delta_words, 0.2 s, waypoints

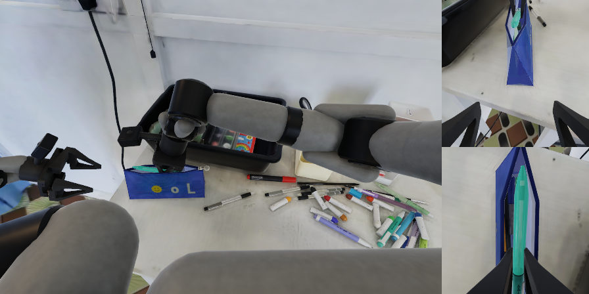R -145 429 336, -39 92 0, -3 -1 100, 10. L -324 441 323, 91 40 9, 10 0 -99, 69. Base. Camera 512, -1 72 69, 100 1 0

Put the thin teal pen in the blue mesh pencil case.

R right 12 down 18 tipnear 1 cw 1 tipright 3 close 10 L right 0 tipaway 0 open 1 B500500500
